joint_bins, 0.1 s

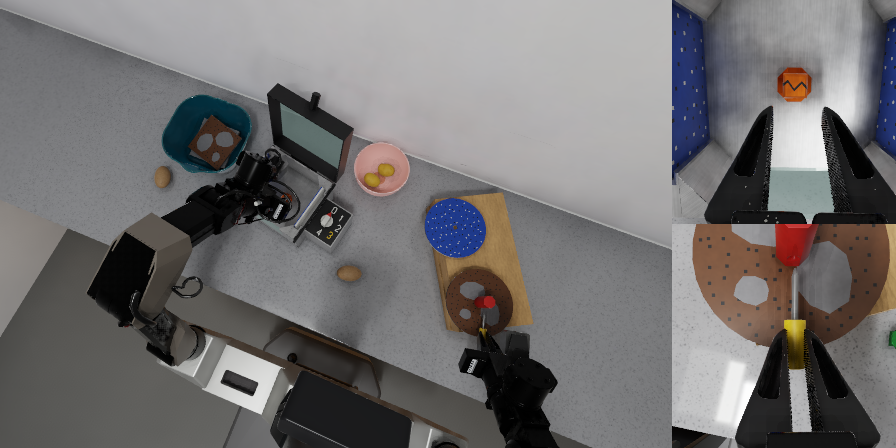R joints 16 71 -27 -4 -6 1, 269 -274 154, 65 15 -75, 23 -97 -1, 12. L joints -10 103 -66 19 -4 0, 392 270 125, 47 -10 -88, -20 -98 0, 32. Camera 204 38 907, 22 9 -97, 38 -92 0

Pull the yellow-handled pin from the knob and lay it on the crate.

120 131 123 131 132 127 15 128 128 128 128 128 128 81
